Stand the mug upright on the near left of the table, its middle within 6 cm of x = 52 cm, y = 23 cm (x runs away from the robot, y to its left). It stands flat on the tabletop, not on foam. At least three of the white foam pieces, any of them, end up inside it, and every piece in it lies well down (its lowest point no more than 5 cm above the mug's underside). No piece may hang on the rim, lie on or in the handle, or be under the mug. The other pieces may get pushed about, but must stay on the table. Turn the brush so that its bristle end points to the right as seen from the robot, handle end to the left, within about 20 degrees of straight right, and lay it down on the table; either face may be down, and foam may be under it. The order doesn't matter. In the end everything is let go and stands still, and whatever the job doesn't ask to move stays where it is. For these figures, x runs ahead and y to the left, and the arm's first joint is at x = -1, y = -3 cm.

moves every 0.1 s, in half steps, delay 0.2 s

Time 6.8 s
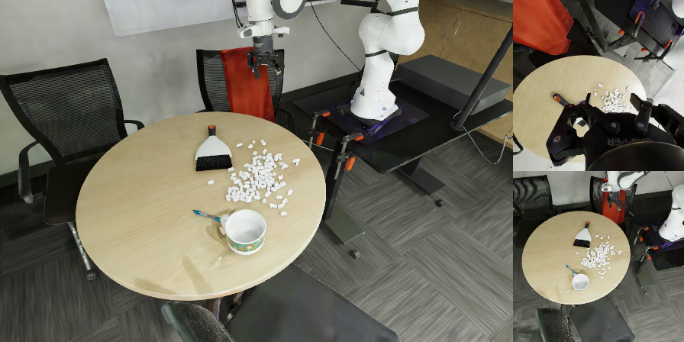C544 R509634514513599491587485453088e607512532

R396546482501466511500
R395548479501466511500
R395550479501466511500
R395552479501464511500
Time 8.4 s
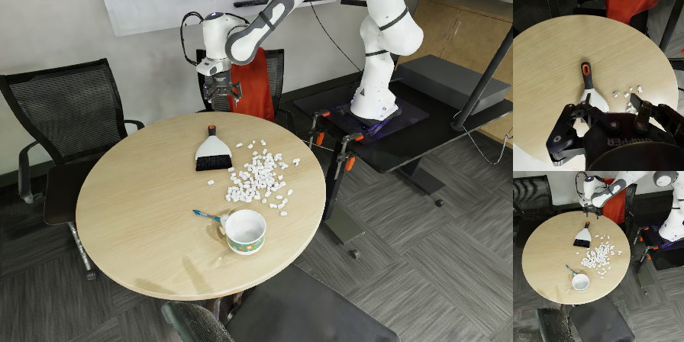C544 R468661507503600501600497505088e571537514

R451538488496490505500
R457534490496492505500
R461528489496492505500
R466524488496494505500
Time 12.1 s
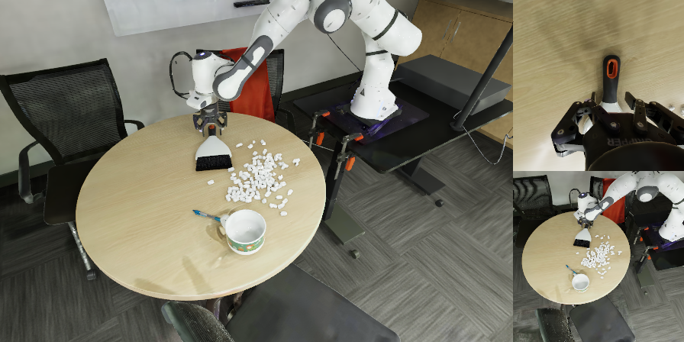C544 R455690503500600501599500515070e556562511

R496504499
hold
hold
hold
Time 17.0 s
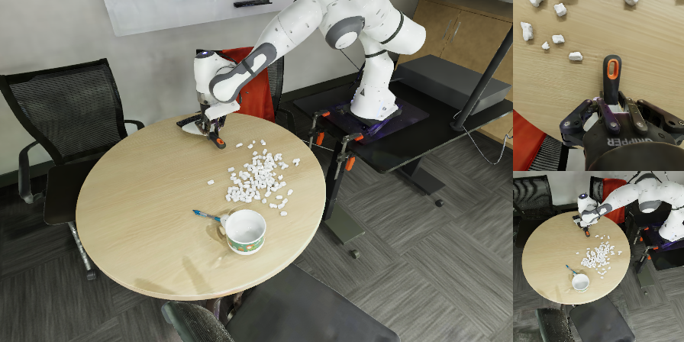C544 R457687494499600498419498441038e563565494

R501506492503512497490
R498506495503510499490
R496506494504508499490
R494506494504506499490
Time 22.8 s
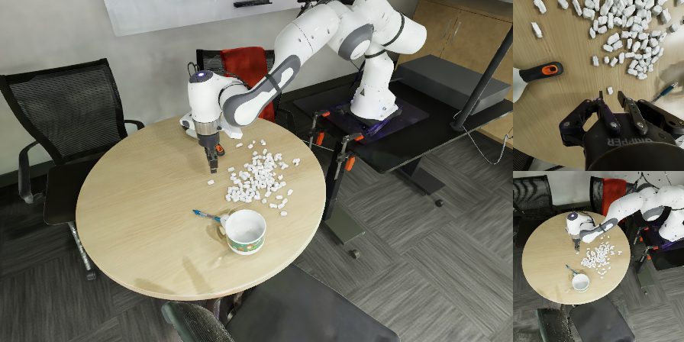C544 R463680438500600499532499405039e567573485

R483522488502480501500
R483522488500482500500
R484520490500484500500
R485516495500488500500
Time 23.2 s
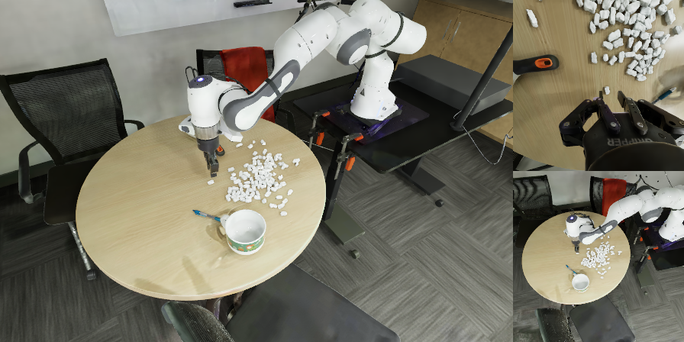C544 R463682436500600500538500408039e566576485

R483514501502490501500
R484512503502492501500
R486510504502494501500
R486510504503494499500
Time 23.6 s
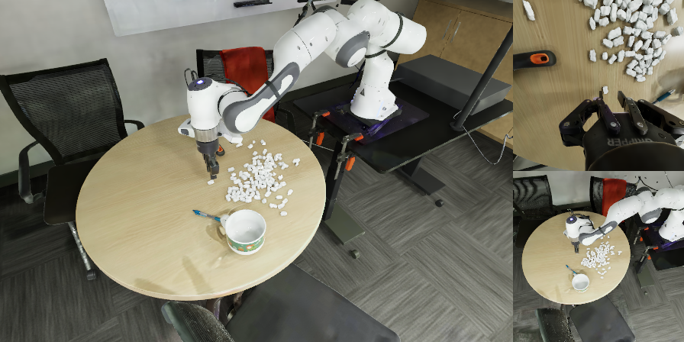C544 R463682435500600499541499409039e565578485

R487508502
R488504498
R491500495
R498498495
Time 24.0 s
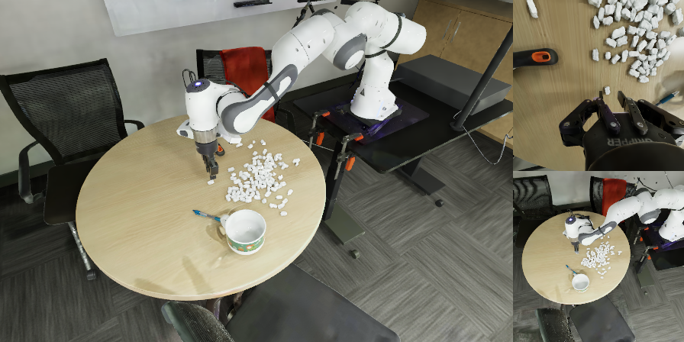C544 R461684436501600501543500410039e564581486

R502496494
R503496497
hold
hold
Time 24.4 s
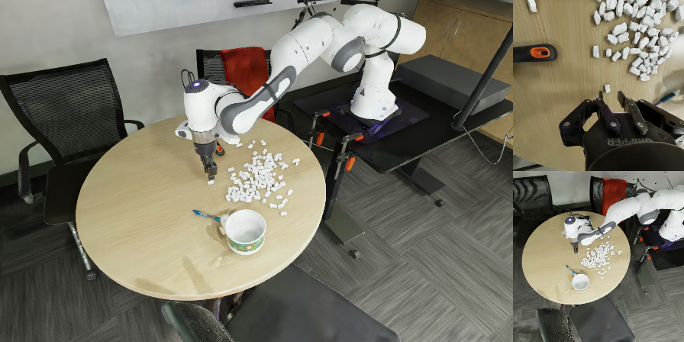C544 R461684435500600500544500410039e564582487

R503500503
hold
hold
hold
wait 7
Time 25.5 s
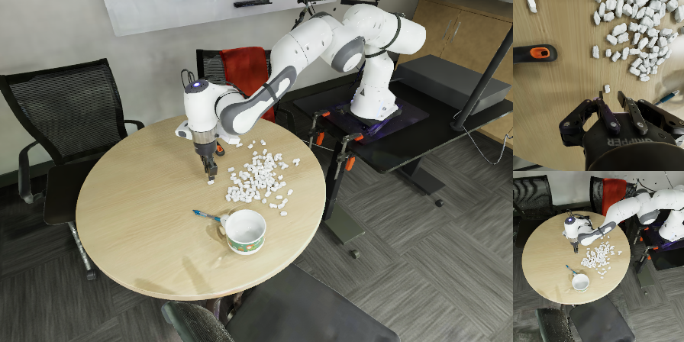C544 R461684435501600500543500410039e564582486

hold
R500496500
R498502499499498502500
R497508501499494502500
R496514501499490502500
R494514500499490502500
R492518497497490501500
R491522497497492501500
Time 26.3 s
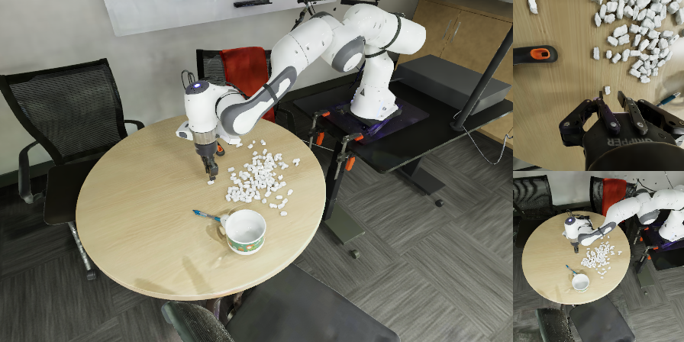C544 R462685436501600501545501411039e564582486

R491528497497492501500
R489532496497490503500
R487534494497490503500
R484534492497490503500
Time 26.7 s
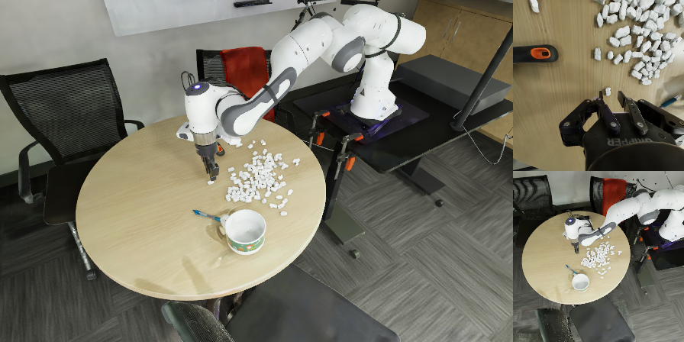C544 R462686436502600502547501412039e564583486

R482534492495490502500
R480528489494492504500
R479526488494494504500
R477524488494494504500
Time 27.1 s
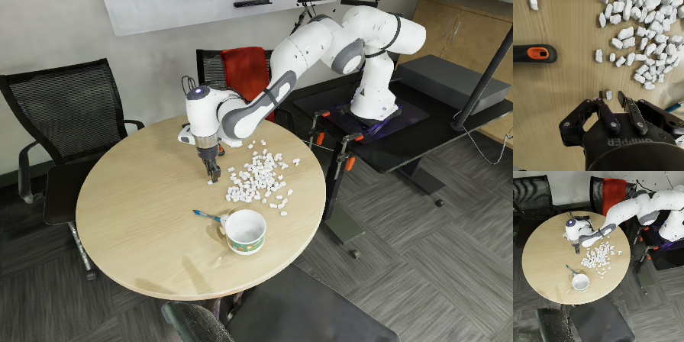C544 R463690437502600503549501413039e564584486

R477524486494494504500
R479524488494494504500
R480524489494494504500
R480524489494496504500
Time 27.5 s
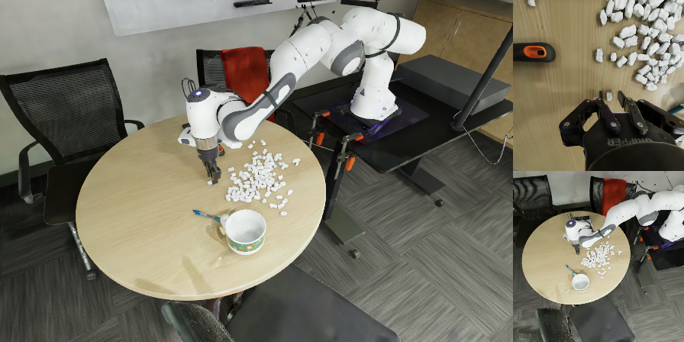C544 R463691437502600503549501413039e563586486

R480524489494496504500
R479524488494496504500
R479524488494496504500
R479524488494496504500
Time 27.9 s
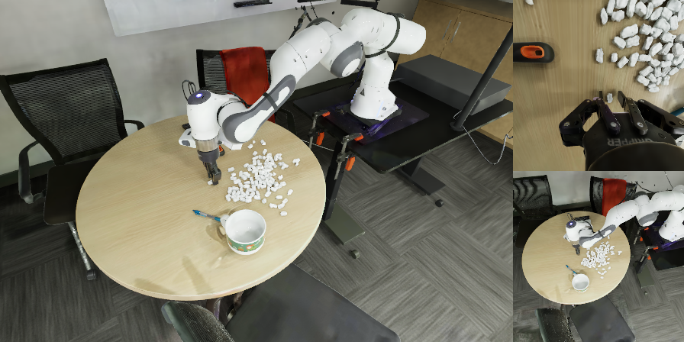C544 R463692437502600503549501413039e563587486

R479524487494496504500
R479524487494496504500
R479524487494496504500
R480524489494496504500
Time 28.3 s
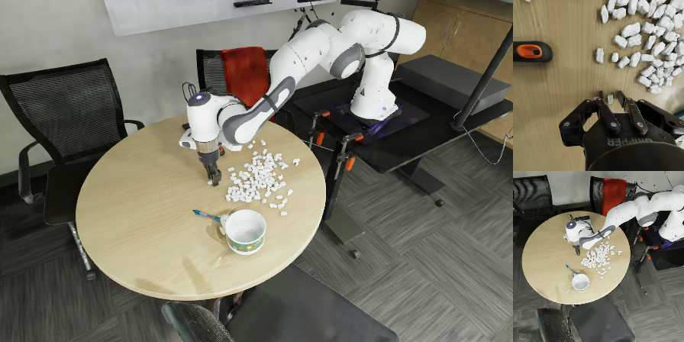C544 R463694437502600503550501413039e563588487

R482522490494496504500
R482522490494496504500
R482522490494496504500
R482522490494496504500
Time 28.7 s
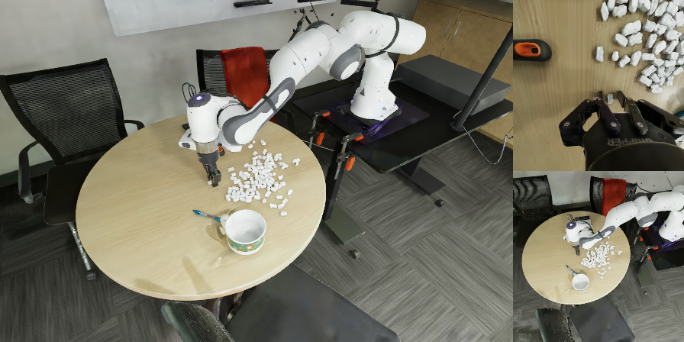C544 R463694437502600503550501413039e563589487

R482522490494496504500
R484522490494496504500
R487522494497498503500
R500500500500500500500
R500500500
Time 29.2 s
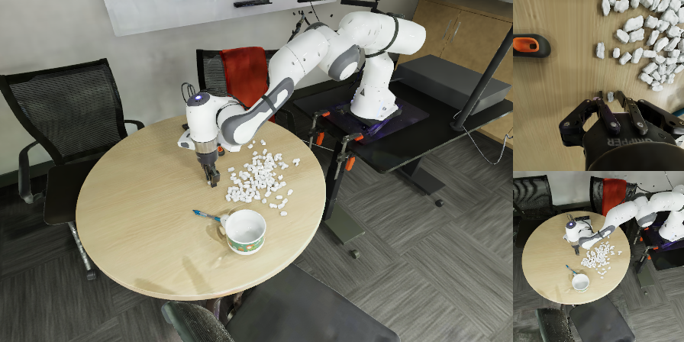C544 R461694436501600501550500414039e562590488

R502498501
hold
R502498501500500500461
R502498501500500500461
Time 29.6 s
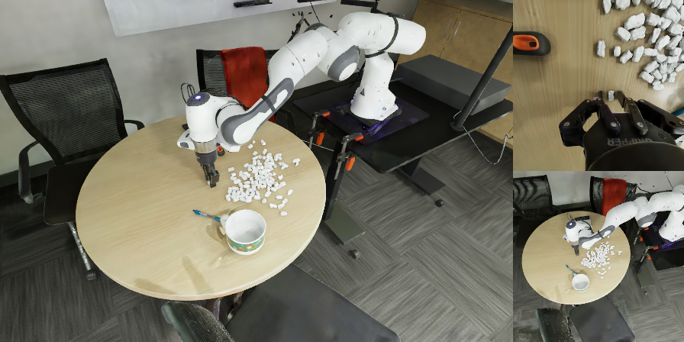C544 R461694436501600501550500414039e562591488

R502498501500500500464
R504500501501500498474
R506502500501500498484
R507500498501500498489
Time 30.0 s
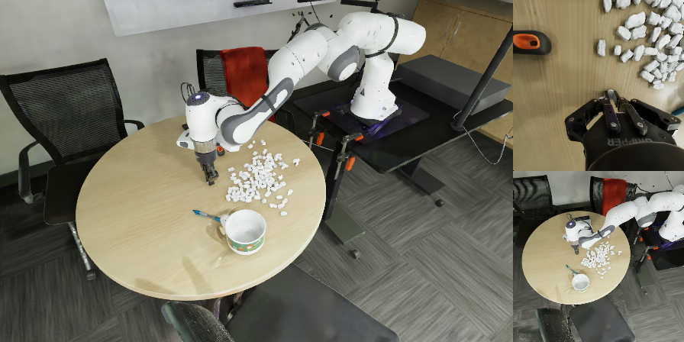C544 R460694436500600501550501414011e562590488

R507500498501500498489
R507502498501500498489
R507500498
R507500498
R507500498
R507502498
R507476498
R508450496
R521416475498496499490
R535382453495492502490
R556364424492488504490
R574362407492484506490
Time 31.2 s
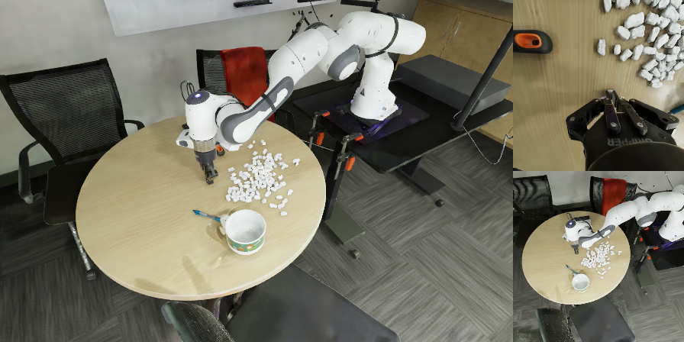C544 R460690434499600500552500414011e563587487

R569396435495488502490
R567418447496490501490
R559432457495490502490
R557432452494490504490
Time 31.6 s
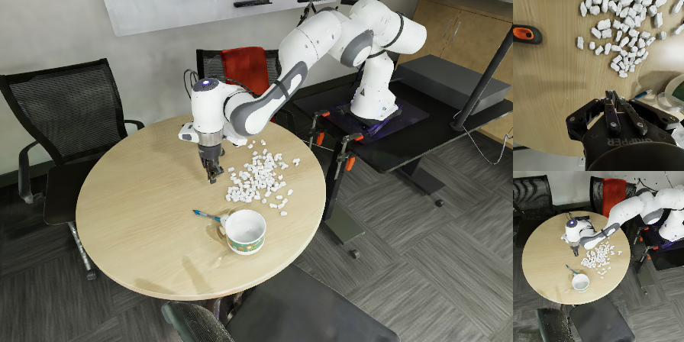C544 R467675419496600496557499418011e569575482

R546440465495492502490
R550442458495490502490
R553444450494490504490
R557444439494488506490
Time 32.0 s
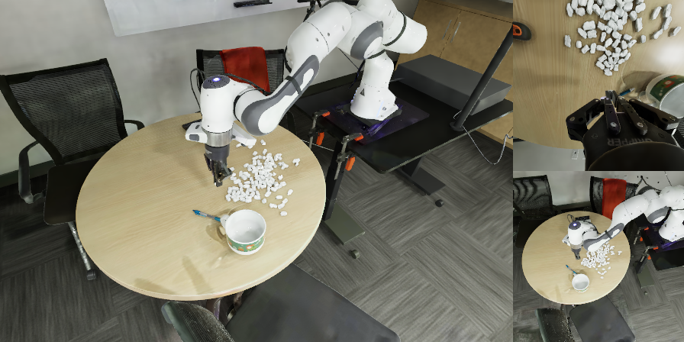C544 R473671410493600493562498421011e573569479

R549450455494490504490
R550454452494490504490
R552460448494490504490
R555462438494488506490
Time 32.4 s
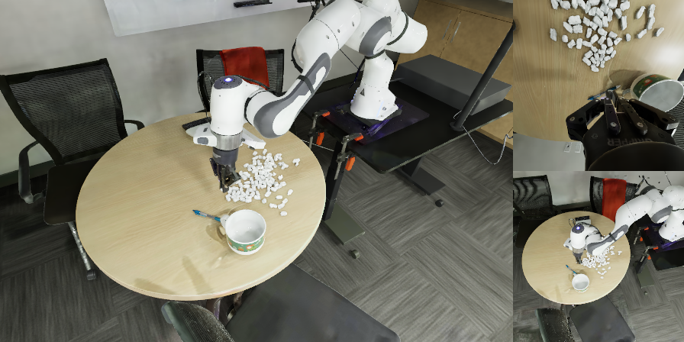C544 R480668401491599489566498425011e577567477

R545464454496490505490
R546466450496490507490
R546466446494490506490
R551466437493488508490
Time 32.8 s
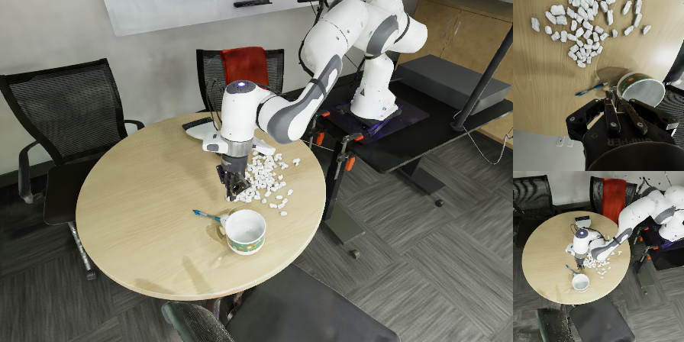C544 R486667391488598486571498429011e580566474

R541466453494492506490
R540478450496492507490
R537490447496492507490
R538500437495490509490
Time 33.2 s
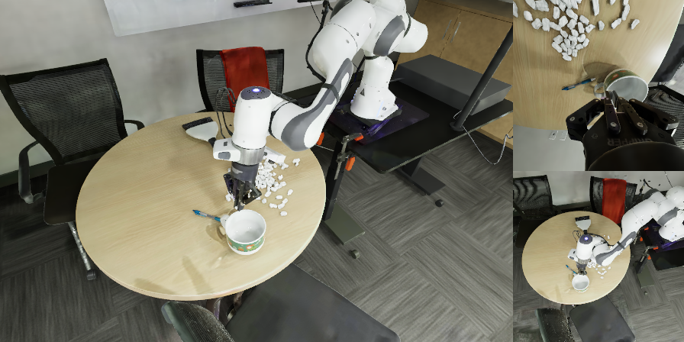C544 R492667381486597482575499433011e583567472

R523522444496494507490
R507536456496496505490
R490538467
R480532472
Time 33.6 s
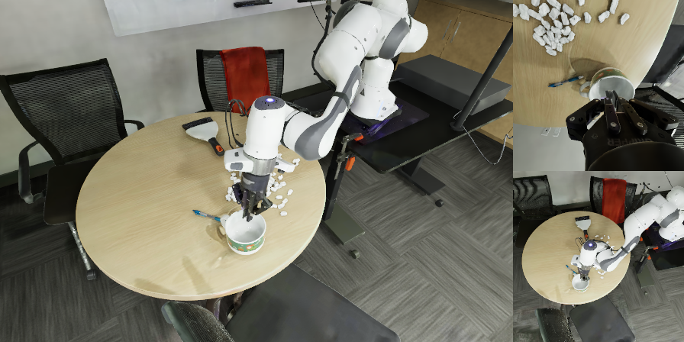C544 R498672375485597481578499437011e584570470

R481512476
R481504476
R482498479
R484496480
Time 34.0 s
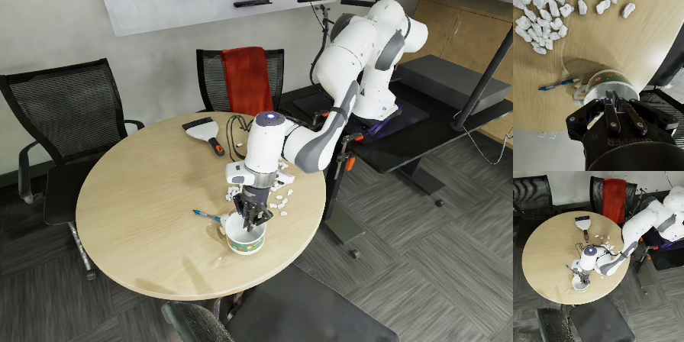C544 R497679373485597481578500438011e583577468

R487496483
R489496483
R489496483
R489496483
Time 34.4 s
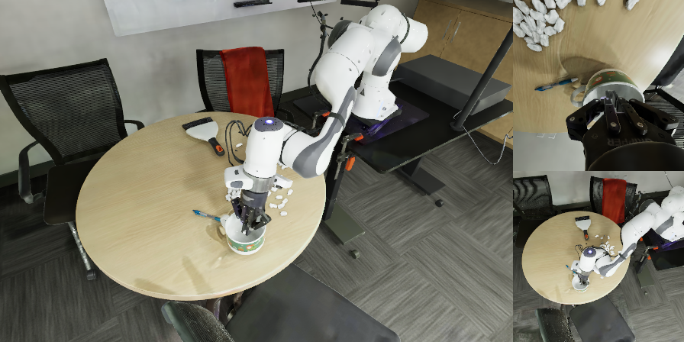C544 R496682372484597480578500438011e583581468

R490492486
R491486489
R493480489
R494476492
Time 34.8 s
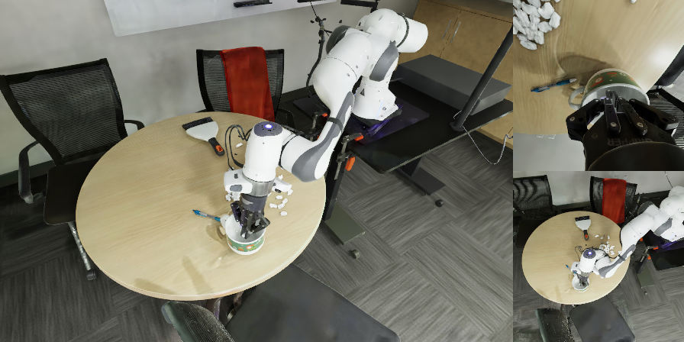C544 R495685371484596479578500438011e582584468

R496476492
R499480496
R500486500
R501494503
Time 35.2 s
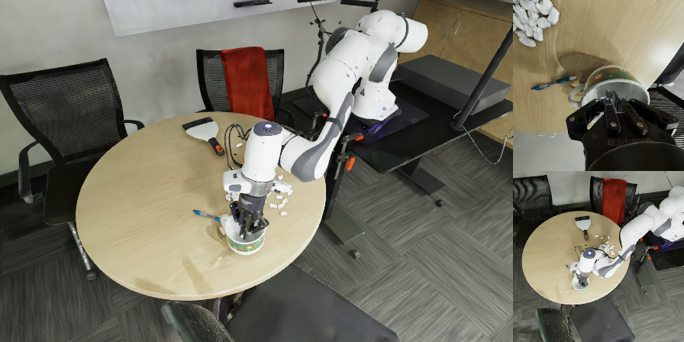C544 R494683370483596479577500437011e582585468

R501498503
hold
hold
hold
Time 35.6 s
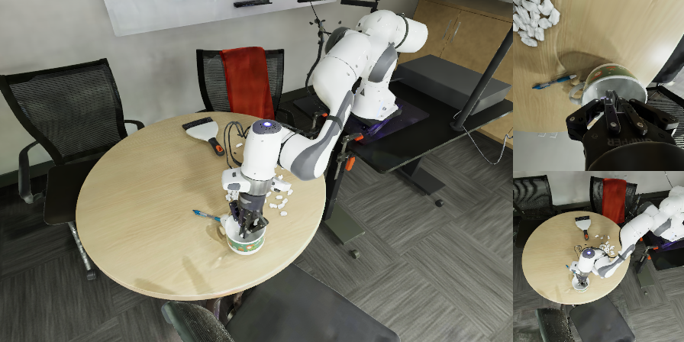C544 R494682370484596479577499436011e582585468

hold
R502500501502500501514
R502500501502500501509
R500498500500500500509
R500498500
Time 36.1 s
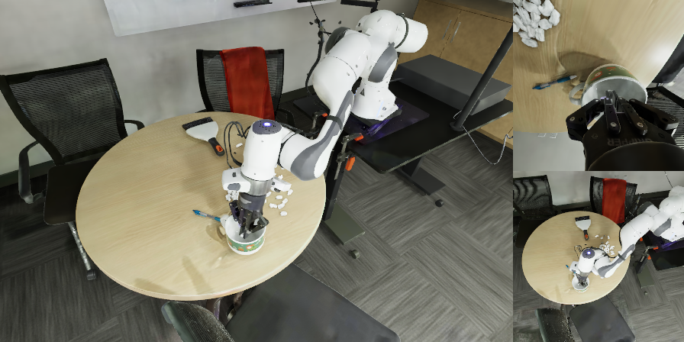C544 R494682370484597480577499436021e582585468

hold
hold
hold
hold
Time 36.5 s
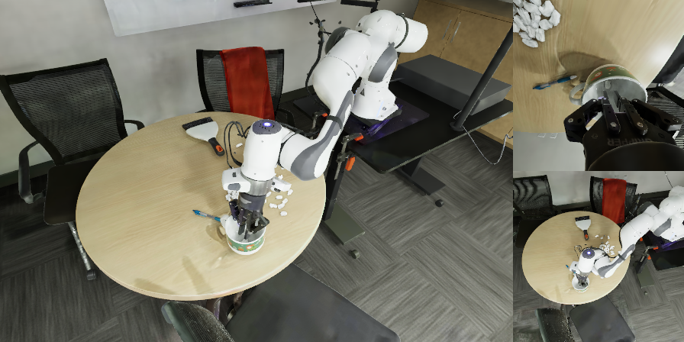C544 R494682370484597480577499436020e582583469

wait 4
R506468506
R511438512
R529406538503498499500
R547388560
R565414583508496496517
R578446599511494493517
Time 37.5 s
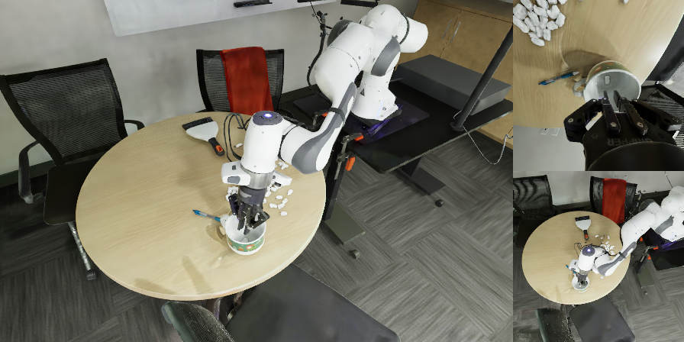C544 R496669372484597480577500436021e584573470

R584478607513494492514
R569496589510494495500
R565504588510492497500
R563504587510492497500
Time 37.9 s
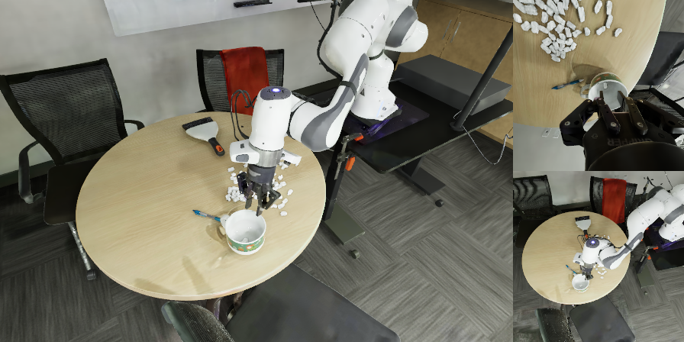C544 R505665383488598485577499436037e589556473

R566504592510490497500
R555498576507492498500
R555502576505492498500
R556508576507492498500
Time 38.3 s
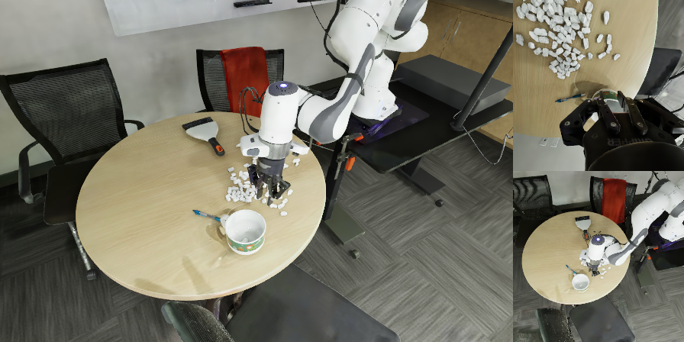C544 R512666393492599489578500438037e592549475

R561514582507490498500
R549510567504492499500
R548518565504492499500
R547524567505492498500
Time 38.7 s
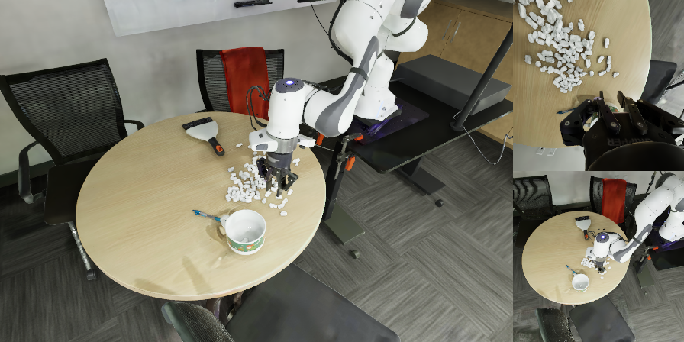C544 R519669403495600493579500439037e594542478

R552534571507490498500
R540526556504490499500
R541532552503492499500
R542538550503492499500
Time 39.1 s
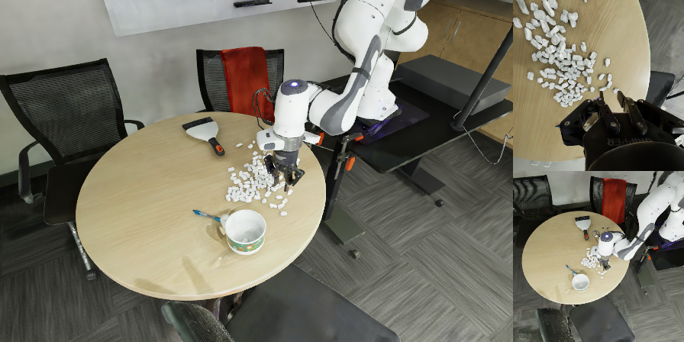C544 R526675414499600498580500440037e596539480

R543544553503492499500
R535550541500492500500
R524550527499492502500
R514546515497494501500
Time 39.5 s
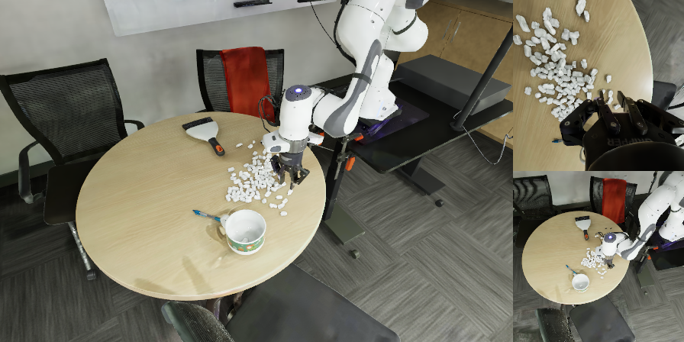C544 R532681421501600501581500441037e596539481

R506542506497494501500
R498540499495496502500
R494536494495496502500
R492534491495496502500
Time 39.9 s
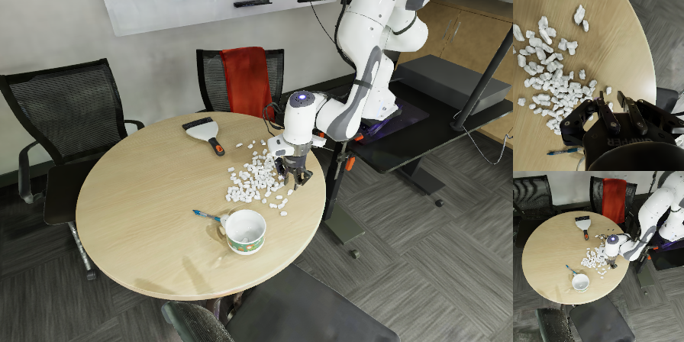C544 R535687425501600503582501442037e596540480

R493530489495496502500
R492528487493496502500
R492524487493496502500
R492522487493498502500
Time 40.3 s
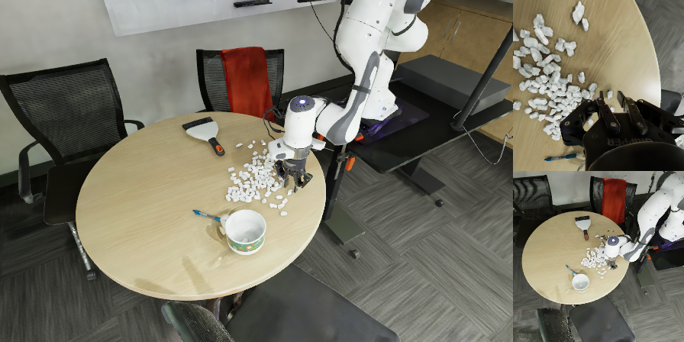C544 R535690425501600503582501442037e595542479

R491520489493498502500
R494520487493498502500
R494518487494498500500
R494514487496498501500
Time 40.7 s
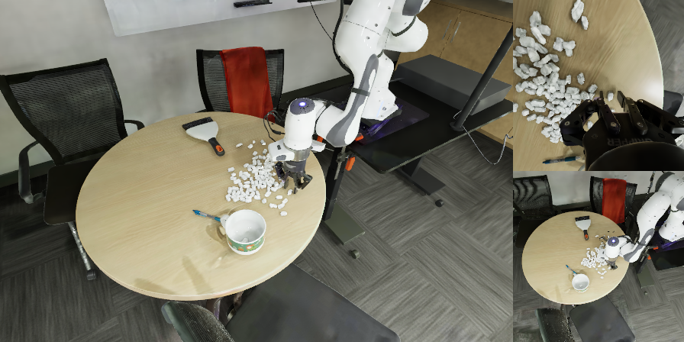C544 R535692425501600503582501443037e594543478

R492512487493498502500
R491510484493498502500
R491510484493498502500
R493510485494498500500
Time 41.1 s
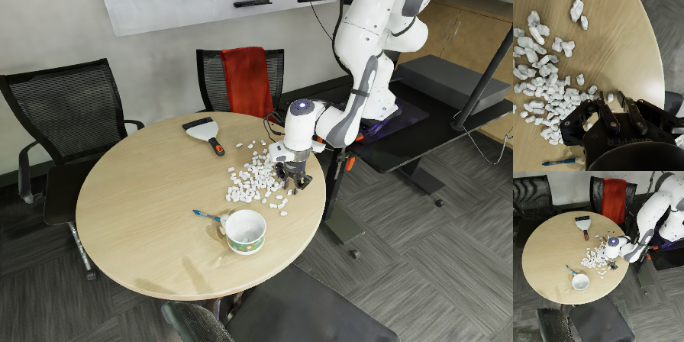C544 R535693426501600503582501442037e594543478

R494510487
R493506489
R494504492
R496500494
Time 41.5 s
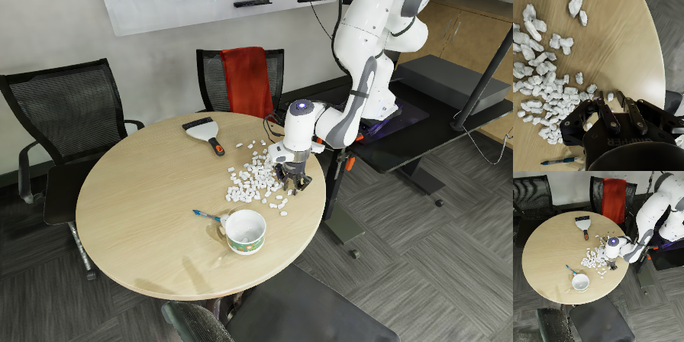C544 R535694425501600501582500443037e593544478

hold
hold
hold
hold
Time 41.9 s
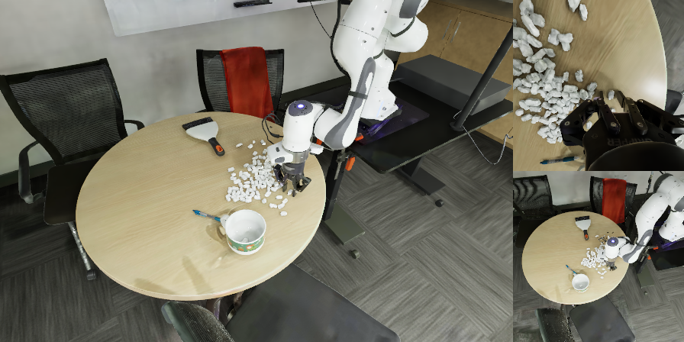C544 R534694424501600500582499443037e593544478

hold
R501500503502500501463
R501500503502500501463
R501500503502500501466
R503500503502500501476
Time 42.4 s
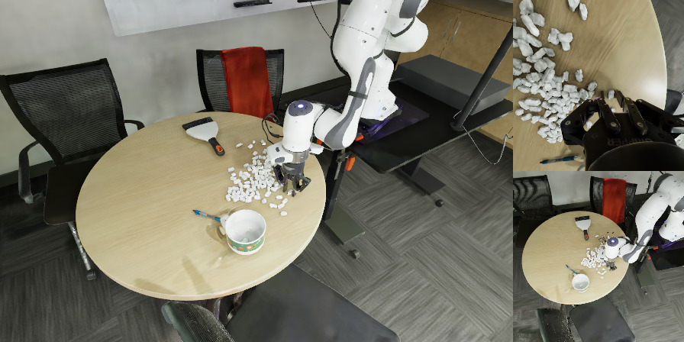C544 R534694423501600500582499443019e593544478

R503500503502500501487
R503500503502500501488
R503500503502500501488
R503500503
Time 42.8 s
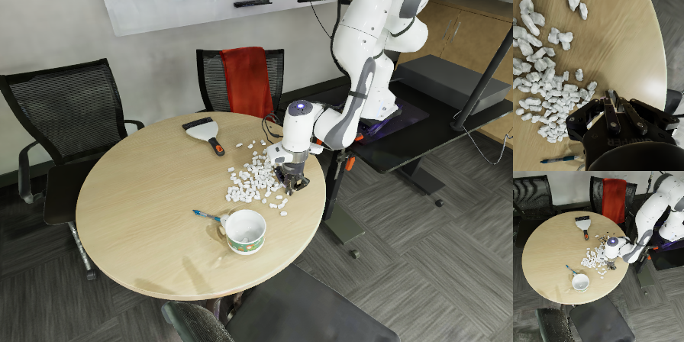C544 R534694423500600500582499443013e593544478

R503500503
R501500504
R501500504
R501474504
R499448504
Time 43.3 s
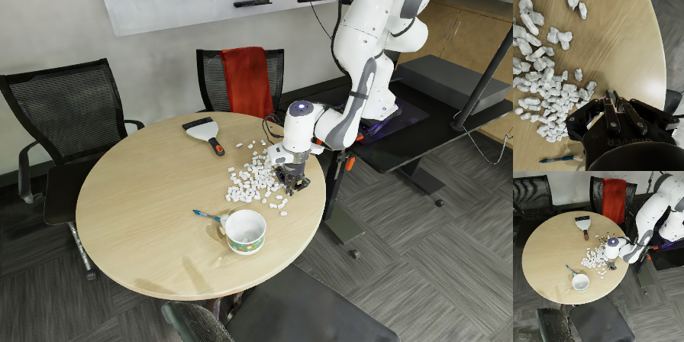C544 R534694423500600500583500444013e593544478

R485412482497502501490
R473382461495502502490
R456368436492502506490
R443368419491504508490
